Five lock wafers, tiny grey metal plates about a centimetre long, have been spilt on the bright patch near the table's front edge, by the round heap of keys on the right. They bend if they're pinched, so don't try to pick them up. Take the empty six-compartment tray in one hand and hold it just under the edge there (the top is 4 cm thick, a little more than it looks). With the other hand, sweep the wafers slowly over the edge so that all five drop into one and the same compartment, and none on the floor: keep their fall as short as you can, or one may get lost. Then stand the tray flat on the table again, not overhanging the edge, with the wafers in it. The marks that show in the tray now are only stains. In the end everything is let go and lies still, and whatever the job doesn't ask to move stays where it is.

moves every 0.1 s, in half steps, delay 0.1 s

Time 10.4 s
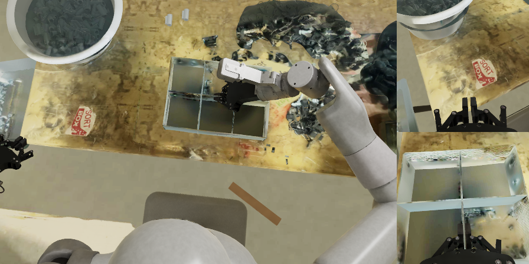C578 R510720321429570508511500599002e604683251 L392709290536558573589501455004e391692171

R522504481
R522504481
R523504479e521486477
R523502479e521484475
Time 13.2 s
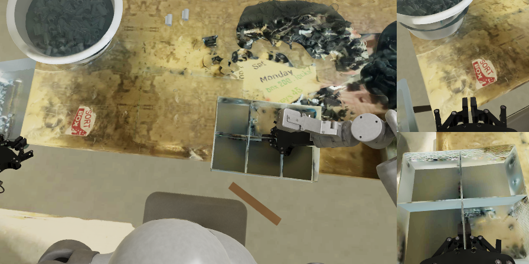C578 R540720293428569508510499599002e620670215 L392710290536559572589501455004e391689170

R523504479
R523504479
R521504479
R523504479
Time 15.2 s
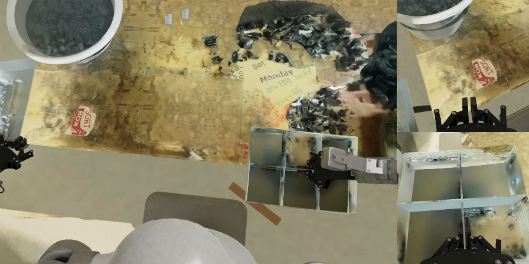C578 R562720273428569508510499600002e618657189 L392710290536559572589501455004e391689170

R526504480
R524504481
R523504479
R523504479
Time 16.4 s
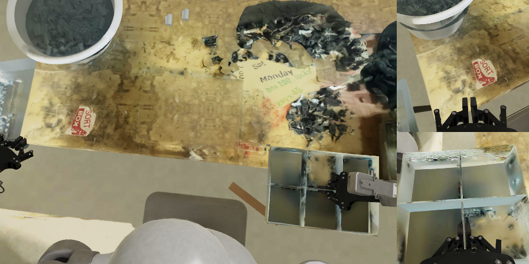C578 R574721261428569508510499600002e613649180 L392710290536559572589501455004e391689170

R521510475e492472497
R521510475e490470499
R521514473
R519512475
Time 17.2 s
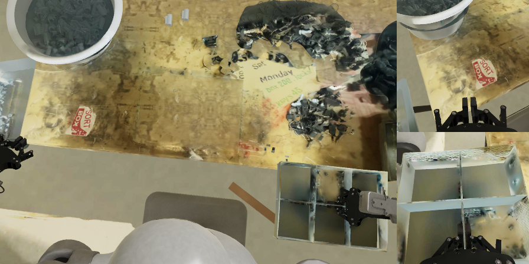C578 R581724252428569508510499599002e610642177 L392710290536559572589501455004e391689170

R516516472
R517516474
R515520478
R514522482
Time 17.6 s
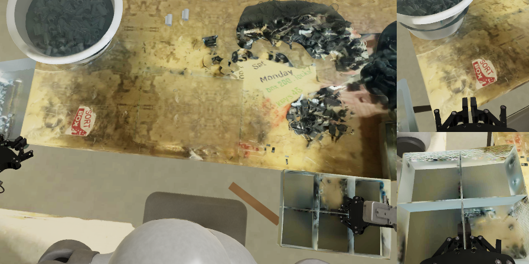C578 R583726247428569508510499599002e609639177 L392710290536559572589501455004e391689170

R510526486e505486520
R507530493e507488525
R503534490
R501534494
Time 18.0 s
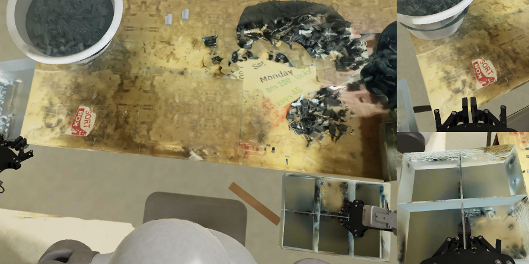C578 R585731245429569508511499599002e609638180 L392710290536559572589501455004e391689170

R501532496
R500532498
R500532498
R500532498
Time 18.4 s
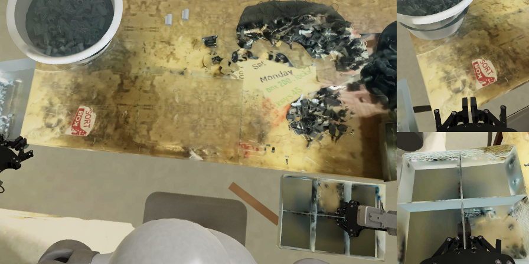C578 R585737245429570508511499599002e611640182 L392710290536559572589501455004e391689170

R501532496e511508523
R501534496e511508523
R501534494
R499532496
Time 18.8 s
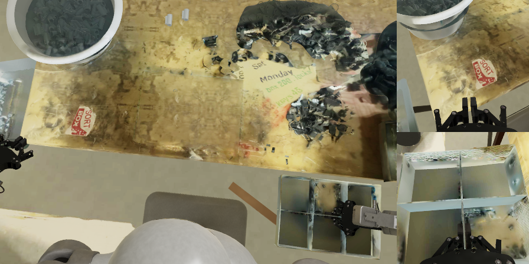C578 R585743245429570508511499599002e613642185 L392710290536559572589501455004e391689170

R499532496
R499534496
R499534496
R501532496
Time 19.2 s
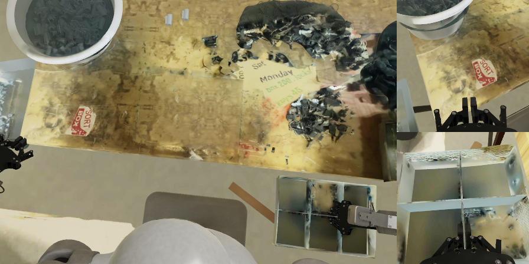C578 R585749245429570508511499599002e615645188 L392710290536559572589501455004e391689170

R501532496
R499532496
R497532496
R494526501
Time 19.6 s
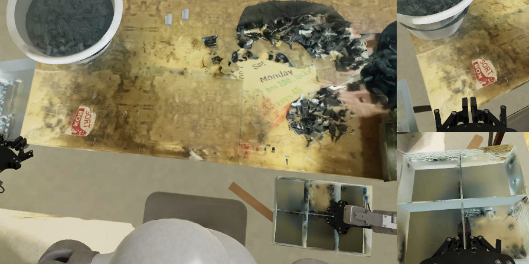C578 R585755245429570508511499599002e617648190 L392710290536559572589501455004e391689170

R489520508
R484512514
R482506519
R480502519
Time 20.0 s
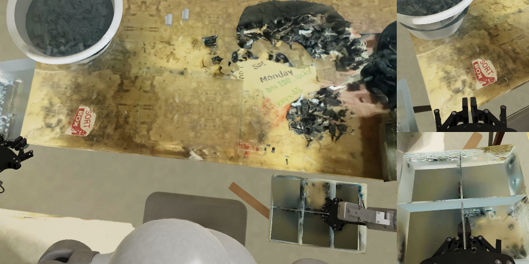C578 R583758247429570508511500599002e618651192 L392710290536559572589501455004e391689170

R487500512
R487500510
R485502512
R482500513
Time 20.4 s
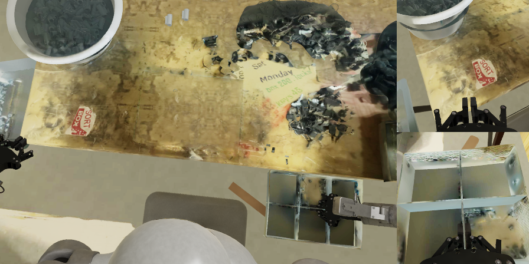C578 R579758251429570508511500599002e618652193 L392710290536559572589501455004e391689170

R483500508
R485500506
R487502506
R489502506
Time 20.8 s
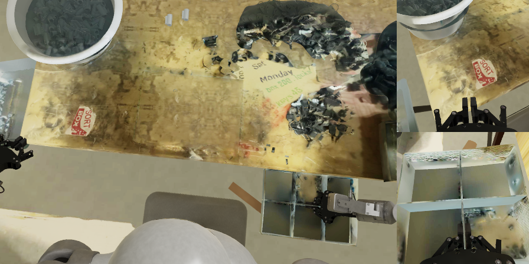C578 R577758252428569508511500599002e618653193 L392710290536559572589501455004e391689170

R492502503
R492500503
R490500503
R490500501
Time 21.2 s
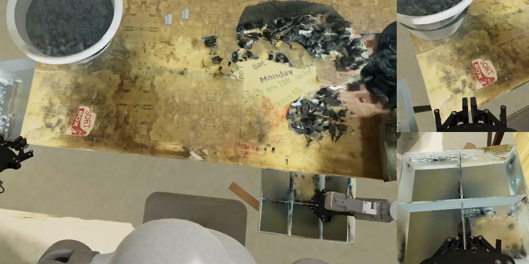C578 R575757253428569508511500599002e618653193 L392710290536559572589501455004e391689170

R492502501
R492502501
R492502501
R492502501
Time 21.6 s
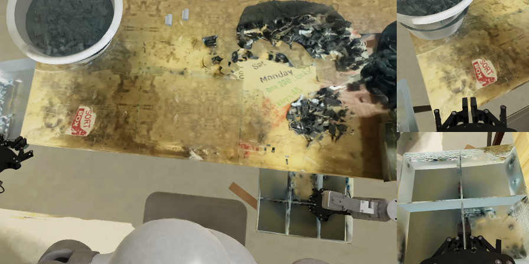C578 R574757253428569508511500599002e618653193 L392710290536559572589501455004e391689170

R494502503
R494500503
R494500501
R494502501
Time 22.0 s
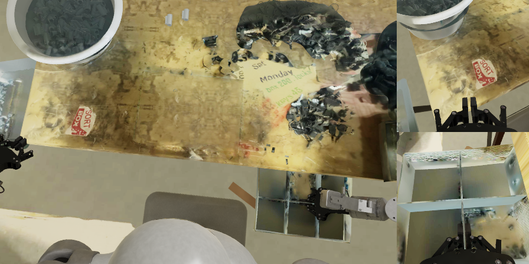C578 R572757254428569508511500599002e618653193 L392710290536559572589501455004e391689170

R494502501
R494502501
R492500501
R494502501
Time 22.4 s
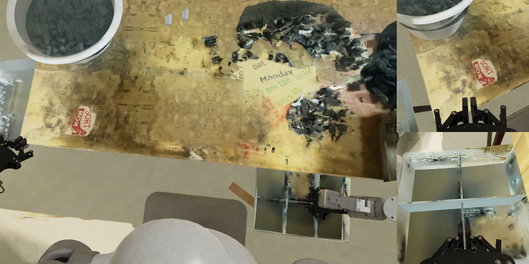C578 R571757254428569508511500599002e619653193 L392710290536559572589501455004e391689170

R494502501
hold
hold
hold
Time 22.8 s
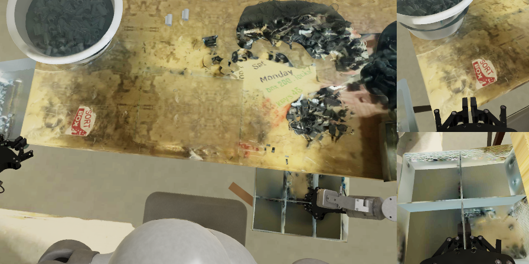C578 R571757254428569508511500599002e619653193 L392710290536559572589501455004e391690170

hold
L500500502e502502500
L503500506501498496500e502508502
L506504513505496491500e505516503
L509506521507494489500e507522505
L512508527508492485500e509530509
L516510532509490481500e510536513
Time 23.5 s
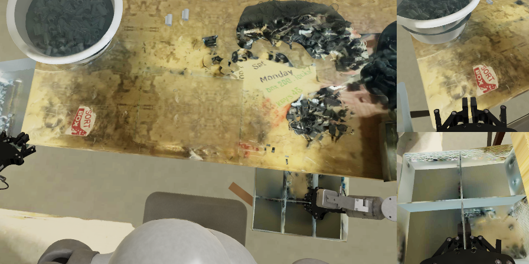C578 R571757255428569508511500599002e619654194 L393710294537554575590497457004e392693171

L521512537509490477500e512542516
L528512543508490473500e511548523
L533512550508490471500e514552528
L542514555508490469500e516556532
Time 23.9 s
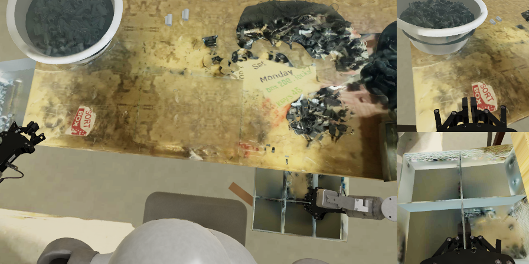C578 R571757254428569508511500599002e619654194 L398713302539543581592484464004e394701175

L553514561507490465500e519558538
L563512564507492463500e520560544
L576510566505496463500e523560551
L590508569501498464500e524560559
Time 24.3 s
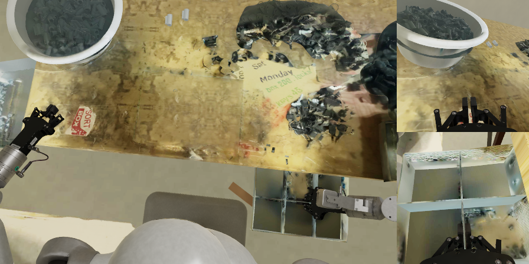C578 R571757254428569508511500599002e619654194 L408716315542529586588463469004e397713183

L604504571499502464500e525558567
L622496568497506464500e526554573
L638490564495510466500e529550579
L655484556494516469500e530544585
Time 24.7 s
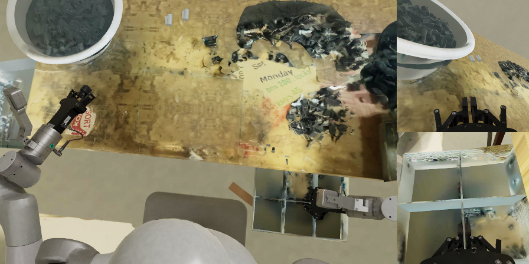C578 R571757254428569508511500599002e619654194 L430717329549519585575441470004e402724197

L667478544490520473500e530538591
L680472530489524479500e533530594
L688464515490528485500e534524598
L693462498491532491500e534514600
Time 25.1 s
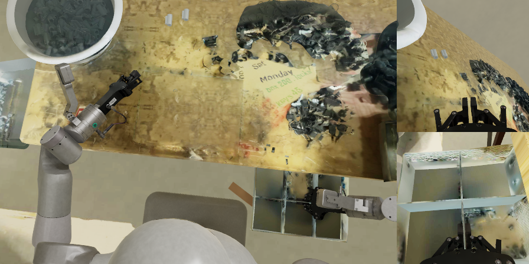C578 R571757254428569508511500599002e619654194 L464714337563516576559427467004e408731215

L693460480492534497500e534506600
L690462458493536505500e534498600
L680468441498538512500e534490600
L666478427500538518500e533482596
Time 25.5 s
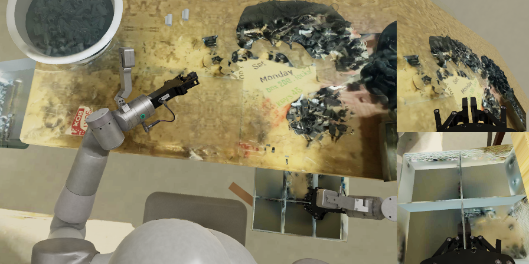C578 R571757254428569508511500599002e619654194 L502708331579522558551424459004e415731235

L650488417501536524500e533474594
L631498410504536530500e532468590
L608510407507534533500e530462587
L587522410511530535500e527458579
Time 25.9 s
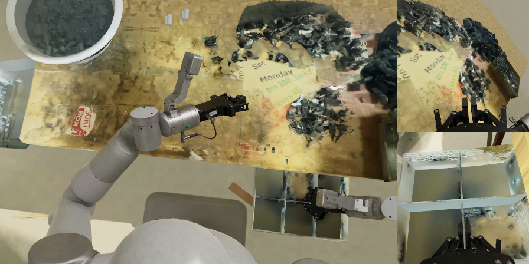C578 R571757254428569508511500599002e619654194 L531708314585539537553434447004e421726253

L567532416513528539500e526454573
L546540425516526540500e527452567
L530542435518524540500e524452559
L515546447519520538500e521452554
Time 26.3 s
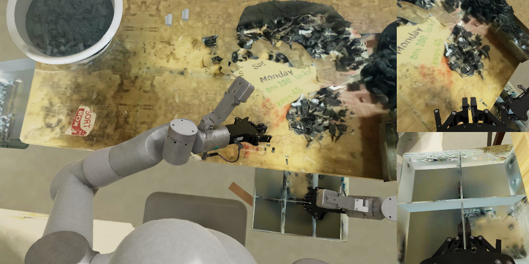C578 R571757254428569508511500599002e619654194 L543718296575562525558459430004e426716268

L503544459519516536500e520452546
L494542471519514536500e520454540
L489536479518512532500e519458536
L486532486518510528500e514462528
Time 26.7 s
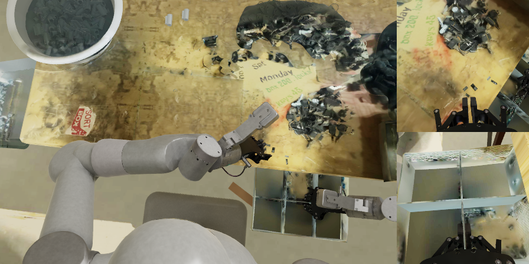C578 R571757254428569508511500599002e619654194 L542726290561574527558480421004e430708276

L485528494515508522500e511468523
L487520496513506518500e508474517
L488514498510504513500e508482513
L495506497505504507500e505490507
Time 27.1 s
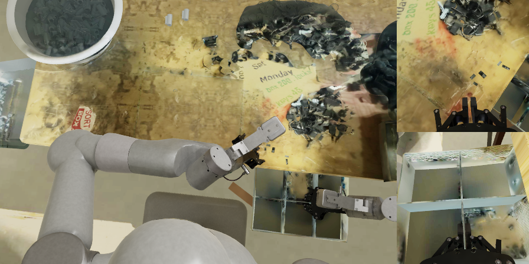C578 R571757254428569508511500599002e619654194 L538732289550580532556498417004e432702280

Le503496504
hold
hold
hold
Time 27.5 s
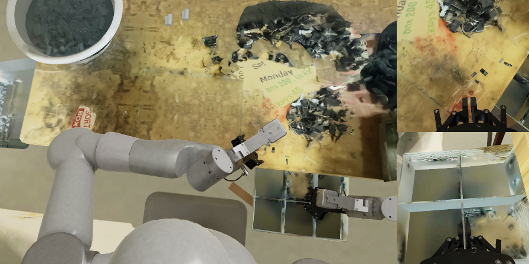C578 R571757254428569508511500599002e619654194 L538732289549581533556500417004e432701281

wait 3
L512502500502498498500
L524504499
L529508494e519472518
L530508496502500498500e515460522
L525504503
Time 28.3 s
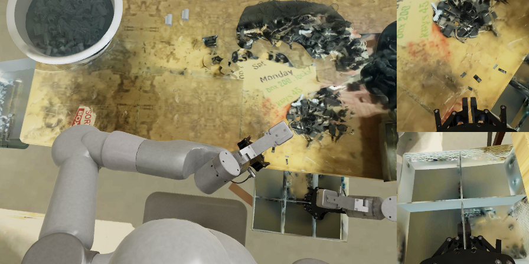C578 R571757254428569508511500599002e619654194 L543733288550580533556499417004e436699282

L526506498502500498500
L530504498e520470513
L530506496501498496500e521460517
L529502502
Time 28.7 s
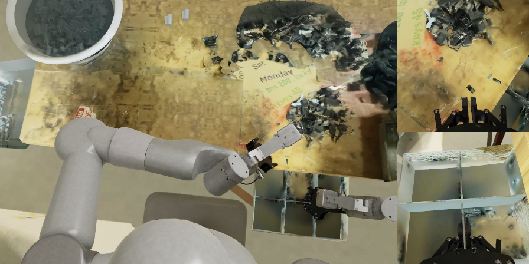C578 R571757254428569508511500599002e619654194 L549734288551579534557499418004e440695285

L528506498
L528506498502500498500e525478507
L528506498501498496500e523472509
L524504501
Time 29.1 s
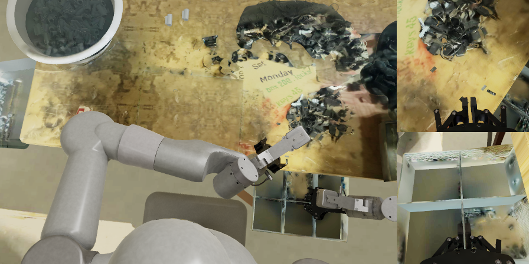C578 R571757254428569508511500599002e619654194 L554735288552577536558499418004e444691286

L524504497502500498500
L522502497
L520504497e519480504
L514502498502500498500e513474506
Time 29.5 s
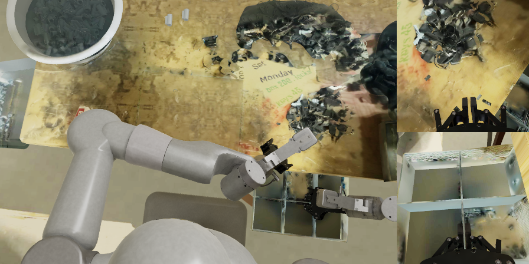C578 R571757254428569508511500599002e619654194 L559736288553576537558500418004e448689286

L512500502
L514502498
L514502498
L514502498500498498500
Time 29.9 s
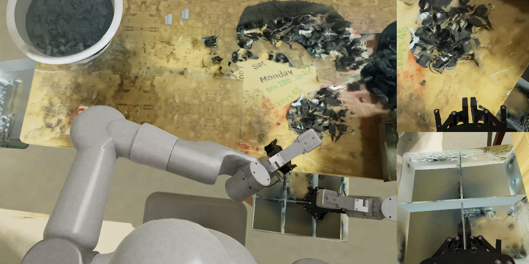C578 R571757254428569508511500599002e619654194 L562737288553576538558500418004e452685287

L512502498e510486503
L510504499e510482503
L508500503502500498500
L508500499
